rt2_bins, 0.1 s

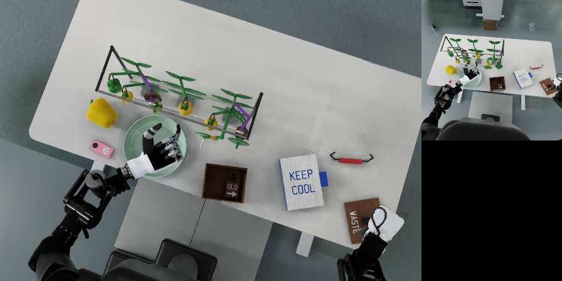R 402 -480 57, 7 16 -98, 90 -43 0, 70, tips -27 103 191, -29 191 205, -38 125 157, -59 130 148, -79 136 140. L 441 175 234, 85 0 53, 33 -77 -54, 48, tips 9 108 197, 10 188 202, 23 127 151, 45 133 146, 66 138 140. Camera 279 -9 1560, 12 5 -99, 35 -94 0

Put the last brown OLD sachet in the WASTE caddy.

0 128 128 128 128 128 128 54 128 128 128 128 128 128 128 128 128 128 128 128 128 128 128 132 135 128 107 133 133 107 128 128 128 128 128 128 128 128 128 128 128 128 128 128 128
